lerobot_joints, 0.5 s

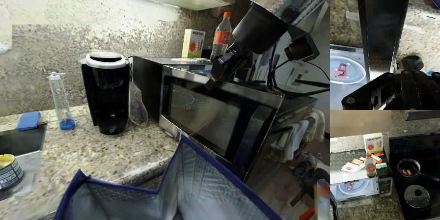R joints 13 -19 16 -137 -19 144 44, 499 242 276, 50 -2 -86, 1 100 -1, 0. Camera 338 583 365, 61 -66 -43, -71 -70 7
{"j1.pos": 13.3, "j2.pos": -18.6, "j3.pos": 16.1, "j4.pos": -136.8, "j5.pos": -18.8, "j6.pos": 144.2, "j7.pos": 44.4, "grip.pos": 0}

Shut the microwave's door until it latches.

{"j1.pos": 14.0, "j2.pos": -27.8, "j3.pos": 7.6, "j4.pos": -145.9, "j5.pos": -15.6, "j6.pos": 145.8, "j7.pos": 36.1, "grip.pos": 0}
